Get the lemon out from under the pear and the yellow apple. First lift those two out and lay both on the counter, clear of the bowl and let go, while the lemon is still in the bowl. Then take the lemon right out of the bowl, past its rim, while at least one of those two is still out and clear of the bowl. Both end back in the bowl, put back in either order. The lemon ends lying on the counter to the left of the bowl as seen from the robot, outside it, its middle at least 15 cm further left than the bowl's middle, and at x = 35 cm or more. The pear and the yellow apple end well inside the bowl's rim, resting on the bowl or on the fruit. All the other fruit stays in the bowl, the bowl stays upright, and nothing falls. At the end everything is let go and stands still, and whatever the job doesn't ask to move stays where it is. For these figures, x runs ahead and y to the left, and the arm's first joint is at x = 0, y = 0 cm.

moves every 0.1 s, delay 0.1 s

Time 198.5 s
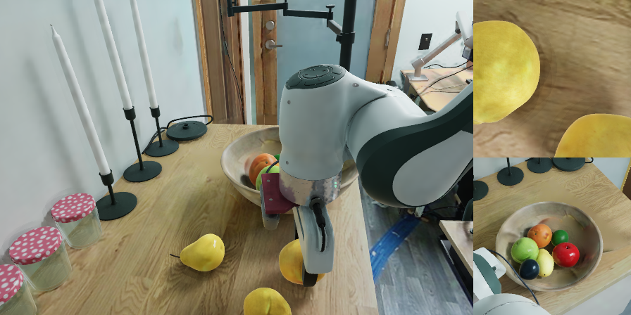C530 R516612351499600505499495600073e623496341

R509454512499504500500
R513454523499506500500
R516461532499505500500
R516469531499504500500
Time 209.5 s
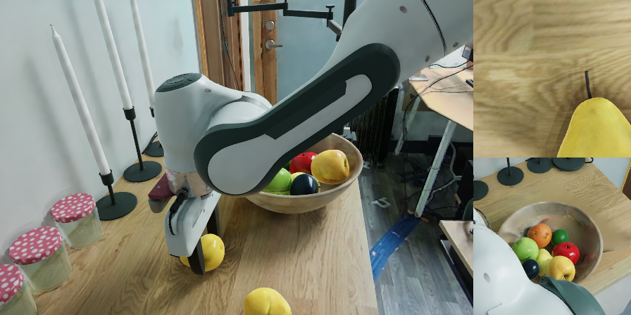C530 R471620362500600500525500597073e584517348

R501500500500500500490
R501500500500500500490
R500500500500500500495
R500500500500500500495
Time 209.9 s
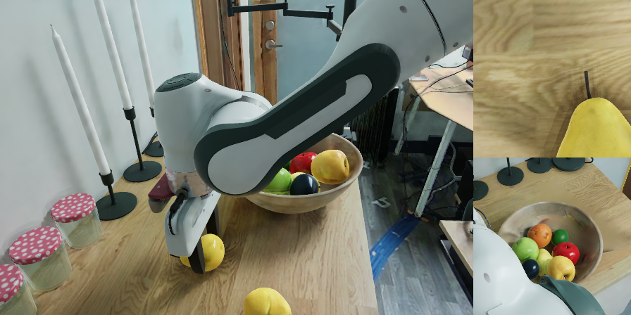C530 R471620362500600501524499597071e584517348

R501500500500500500495
R501500500500500500505
hold
hold
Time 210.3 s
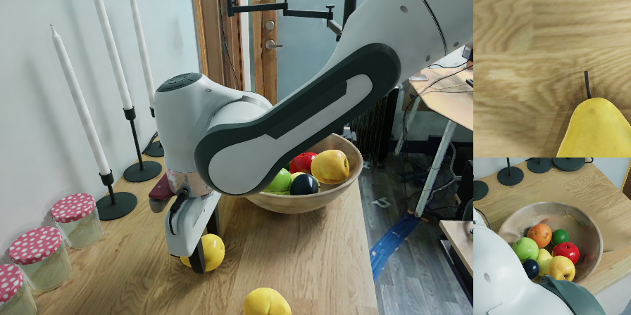C530 R471620362500600501524499597071e584516348

hold
R500491500
R500483500
R502468502
R504462504
